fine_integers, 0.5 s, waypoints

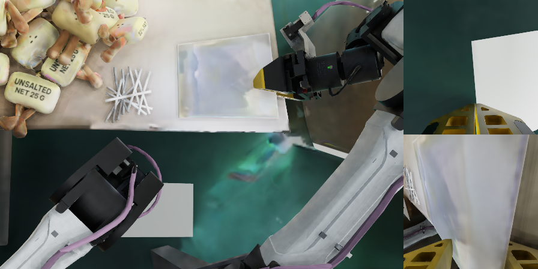R 291 -366 28, 10 72 -69, -9 -68 -73, 35. L 136 -104 -317, -11 -32 -94, -26 -91 34, 0. Camera 149 -26 710, 11 -29 -95, -21 -94 26
29136,-36629,2828,-23236,1551,-683,3501,13575,-10415,-31664,27762,-3936,-873,0

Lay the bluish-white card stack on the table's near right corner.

28698,-39978,3415,-23475,1741,-110,3587,13387,-10221,-32062,27782,-4129,-805,0
